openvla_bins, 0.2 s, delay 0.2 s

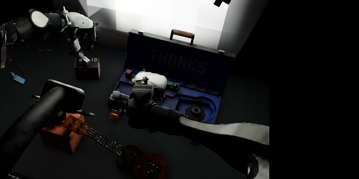R 8 47 1033, -61 22 76, 46 -68 57, 57, tips -47 -113 68, -47 -30 74, -30 -74 2, -42 -74 -12, -52 -71 -29. L -171 -130 1157, 28 78 56, 51 -61 60, 30, tips 10 -98 78, 11 -41 79, 18 -73 14, 36 -72 5, 55 -70 -2. Camera 938, 0 -64 -77

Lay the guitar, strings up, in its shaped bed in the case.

128 147 114 128 128 127 255 129 124 128 129 132 128 128 128 128 128 128 128 128 128 128 128 128 128 128 128 128 94 128 128 128 128 128 128 128 128 128 128 128 128 128 128 128
